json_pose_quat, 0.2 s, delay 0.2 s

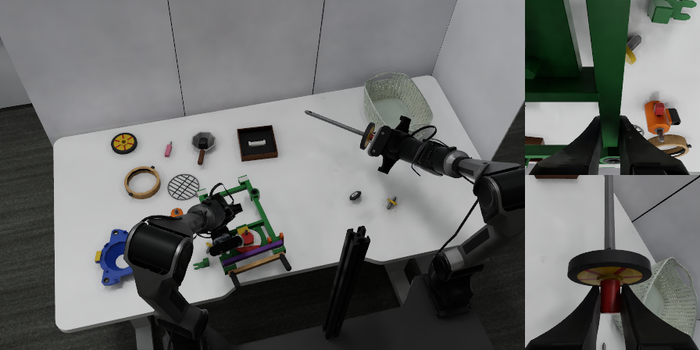R 365 -242 161, 79 23 -57, 60 -52 61, 16. L 263 209 86, 46 6 -89, -16 99 -2, 12. Camera -433 230 1231, 57 -12 -81, -21 -98 0
{"right": {"position": [0.365, -0.242, 0.161], "rotation": [0.127, 0.748, 0.476, 0.445], "gripper": 0.016}, "left": {"position": [0.263, 0.209, 0.086], "rotation": [0.238, -0.080, 0.968, 0.011], "gripper": 0.012}}

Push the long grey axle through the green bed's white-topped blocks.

{"right": {"position": [0.370, -0.195, 0.135], "rotation": [0.080, 0.653, 0.599, 0.458], "gripper": 0.000}, "left": {"position": [0.257, 0.219, 0.084], "rotation": [0.240, -0.066, 0.968, 0.011], "gripper": 0.000}}
